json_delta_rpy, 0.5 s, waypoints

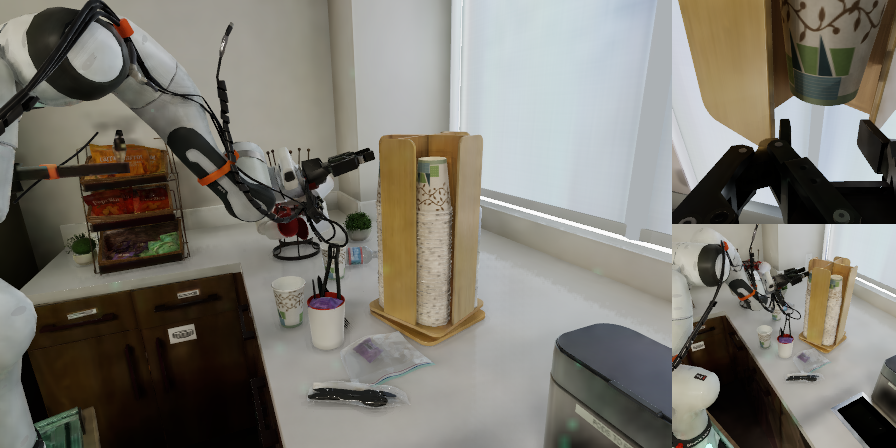R 739 145 425, 82 -51 24, 53 85 2, 53. Camera 154 -568 527, 54 80 -28, 82 -57 -6

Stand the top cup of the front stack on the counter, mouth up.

{"arm": {"position": {"x": 30.9, "y": -17.1, "z": -6.2}, "rotation": {"roll": 0.5, "pitch": 2.5, "yaw": -0.8}}}
